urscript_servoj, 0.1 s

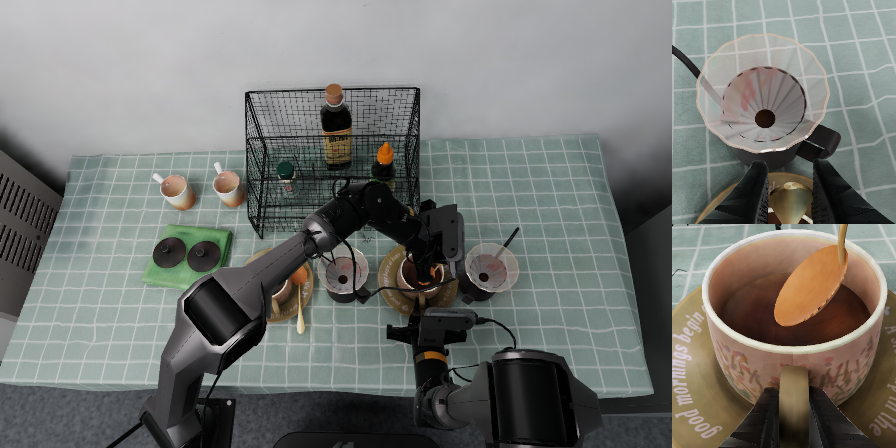R joints 84 106 -18 92 -62 -7, 208 -139 52, 86 -5 -50, -7 -100 -1, 11. L joints -46 122 -105 -48 56 72, 262 -180 185, -13 -71 -70, -99 16 3, 16. Camera 0 -2 873, 43 3 -90, -2 -100 -5
servoj([1.4731, 1.8454, -0.3146, 1.6124, -1.0775, -0.1183]) # right
rq_move(227) # right
servoj([-0.8082, 2.1277, -1.8356, -0.8296, 0.9716, 1.2583]) # left
rq_move(213) # left

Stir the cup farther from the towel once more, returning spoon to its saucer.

servoj([1.4713, 1.8455, -0.3146, 1.6109, -1.0774, -0.1177]) # right
rq_move(255) # right
servoj([-0.8007, 2.1408, -1.8165, -0.8418, 0.9325, 1.2673]) # left
rq_move(255) # left
